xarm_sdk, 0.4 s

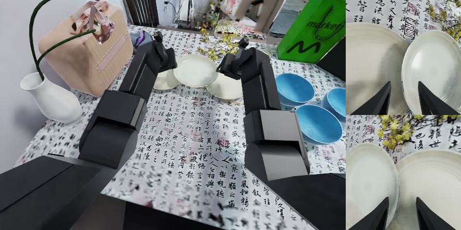R 701 -185 72, 53 30 -80, -10 -91 -41, 40. L 725 30 78, 47 -40 -78, -8 -91 42, 40. Base. Camera 218 24 543, 50 0 -87, 0 -100 0
right.set_servo_cartesian([701.0, -184.9, 71.5, -152.8, -26.6, -19.2])
right.set_gripper_position(342)
left.set_servo_cartesian([724.7, 29.9, 78.0, 152.0, -27.4, 8.5])
left.set_gripper_position(343)
base.move(0.0, 0.0, 0.0)

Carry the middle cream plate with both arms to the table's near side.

right.set_servo_cartesian([708.2, -179.5, 60.6, -152.9, -26.6, -18.9])
right.set_gripper_position(298)
left.set_servo_cartesian([730.3, 24.6, 66.1, 151.1, -26.8, 9.3])
left.set_gripper_position(296)
base.move(-0.1, 0.0, 0.0)
